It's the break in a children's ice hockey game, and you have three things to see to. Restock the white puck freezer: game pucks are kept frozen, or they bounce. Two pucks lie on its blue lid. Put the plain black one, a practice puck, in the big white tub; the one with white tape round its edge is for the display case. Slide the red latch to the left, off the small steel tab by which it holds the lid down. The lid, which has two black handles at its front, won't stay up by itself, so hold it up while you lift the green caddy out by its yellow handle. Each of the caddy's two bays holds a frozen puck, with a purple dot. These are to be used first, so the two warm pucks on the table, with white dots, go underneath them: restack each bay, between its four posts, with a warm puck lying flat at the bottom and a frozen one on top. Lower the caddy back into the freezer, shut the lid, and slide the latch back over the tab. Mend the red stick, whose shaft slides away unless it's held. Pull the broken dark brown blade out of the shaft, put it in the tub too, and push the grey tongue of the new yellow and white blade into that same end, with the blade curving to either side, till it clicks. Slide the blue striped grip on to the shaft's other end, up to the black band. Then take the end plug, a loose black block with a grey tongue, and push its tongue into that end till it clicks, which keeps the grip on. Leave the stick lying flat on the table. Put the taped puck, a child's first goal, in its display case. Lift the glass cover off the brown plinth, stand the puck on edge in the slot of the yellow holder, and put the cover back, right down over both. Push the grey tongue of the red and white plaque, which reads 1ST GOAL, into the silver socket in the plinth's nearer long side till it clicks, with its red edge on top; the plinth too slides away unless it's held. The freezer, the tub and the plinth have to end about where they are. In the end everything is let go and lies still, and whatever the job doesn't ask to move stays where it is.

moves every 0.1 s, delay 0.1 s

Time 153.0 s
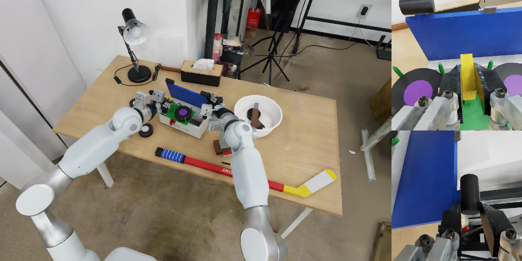C552 R513683444468523592516406529021e548679287 L468688443543547577587502451012e372674323

L477494496
L470495495e481497482
L459494498e477497478
L472492499
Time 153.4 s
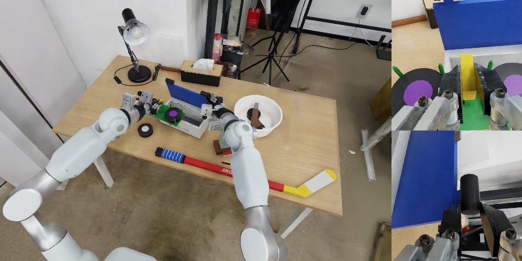C552 R513683444468523592516406529021e548679287 L457689442543547577587502450012e364676319

L475493497
L470495496
L460494497e482499479
L474494498e493492480
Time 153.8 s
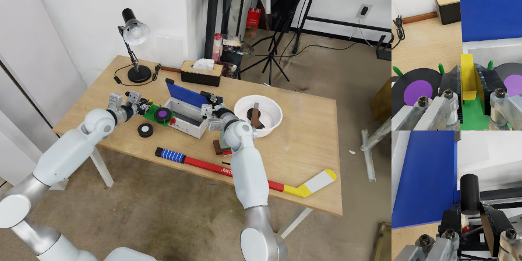C552 R513683444468523592516406529021e548679287 L445689441543548577587502450012e358676314

L475492497
L469493496
L461494497e488497477
L473494498e499491480
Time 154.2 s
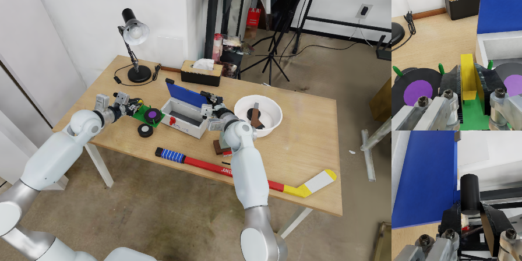C552 R513683444468523592516406529021e548679287 L434690440543547577587502450012e353676308

L474493498
L470493496
L461494497e490500482
L474494498e502492483
